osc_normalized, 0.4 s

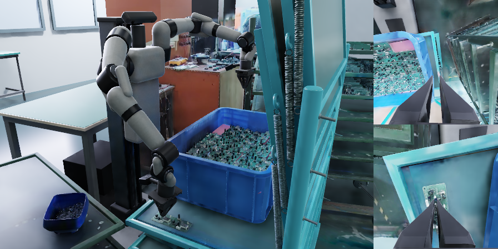R 348 -303 24, -17 2 -99, 8 100 1, 5. L 278 460 313, 1 4 -100, 6 100 4, 14. Camera 916 -975 666, -54 77 -34, 82 57 0

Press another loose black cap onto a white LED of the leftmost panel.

[0.001, -0.019, 0.027, 0.000, 0.000, 0.000, 0.99, 0.000, 0.000, 0.000, 0.000, 0.000, 0.000, 0.70]
